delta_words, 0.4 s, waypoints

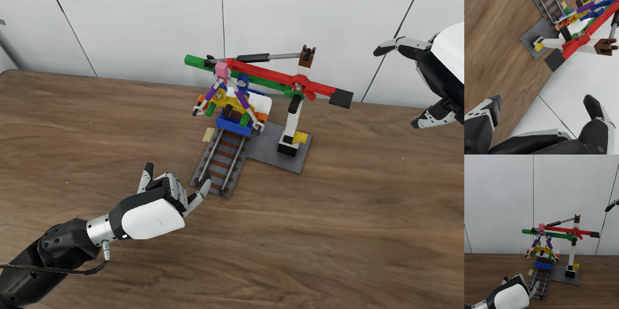R 232 418 326, -21 91 36, -47 -42 78, 97, tips -16 91 179, -13 216 170, -12 129 110, -34 125 105, -51 127 109. L -107 630 291, 16 37 92, 99 -1 -17, 96, tips 60 93 169, 56 215 160, 41 132 105, 62 128 97, 78 128 96. Camera 759, -1 88 47, 100 1 0

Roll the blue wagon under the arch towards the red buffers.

R right 6 down 1 near 6 cw 1 tipright 1 open 4t500501500i500499500 L left 7 up 2 near 4 tipnear 1 ccw 1 open 5t500501500i500499500
